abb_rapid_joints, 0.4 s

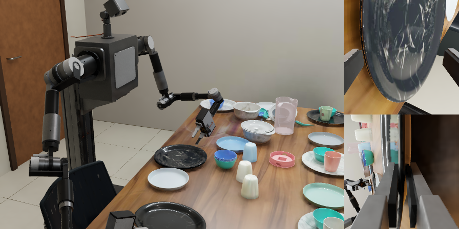R joints 119 -48 -55 -22 72 108 -29, 465 -645 46, 43 83 -35, -17 -30 -94, 5. L joints -103 -80 111 -94 -70 93 -13, 420 157 68, -24 -80 -55, -16 -52 84, 60. Camera 946 -1679 907, -32 88 -34, 94 34 0
T_ROB_R: MoveAbsJ [119.4,-48.3,-54.8,-22.0,71.7,107.6,-28.5], vmax, fine, tool0;
T_ROB_R: g_MoveTo 5.5;
T_ROB_L: MoveAbsJ [-103.0,-80.5,110.9,-94.2,-70.1,92.8,-13.3], vmax, fine, tool0;
T_ROB_L: g_MoveTo 59.9;

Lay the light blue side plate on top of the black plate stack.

T_ROB_R: MoveAbsJ [119.5,-48.0,-54.8,-21.6,71.6,107.8,-28.8], vmax, fine, tool0;
T_ROB_R: g_MoveTo 0.5;
T_ROB_L: MoveAbsJ [-103.6,-79.5,109.9,-94.6,-71.2,93.9,-13.3], vmax, fine, tool0;
